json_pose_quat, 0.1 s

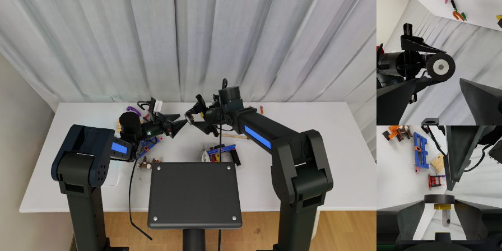R 459 9 189, 31 75 -58, 44 43 79, 48. L 445 45 202, 45 -89 -9, 71 42 -57, 66. Camera 21 13 852, 52 1 -85, 2 -100 0
{"right": {"position": [0.459, 0.009, 0.189], "rotation": [0.032, 0.281, 0.844, 0.456], "gripper": 0.048}, "left": {"position": [0.445, 0.045, 0.202], "rotation": [0.442, 0.177, 0.716, -0.510], "gripper": 0.066}}

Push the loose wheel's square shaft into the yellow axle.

{"right": {"position": [0.464, 0.009, 0.200], "rotation": [0.048, 0.266, 0.841, 0.468], "gripper": 0.004}, "left": {"position": [0.445, 0.045, 0.200], "rotation": [0.441, 0.177, 0.717, -0.510]}}
